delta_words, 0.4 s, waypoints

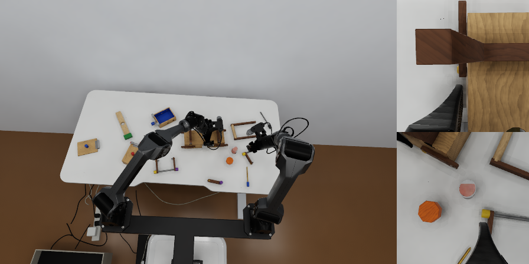R 299 1057 485, -30 91 30, 84 9 54, 49. L 95 1143 570, 32 95 0, 6 -2 -100, 99. Camera 1200, 2 89 46, 100 -2 0

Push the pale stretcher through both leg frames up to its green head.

R open 1 L left 5 up 1 away 1 tipnear 1 ccw 1 tipleft 1
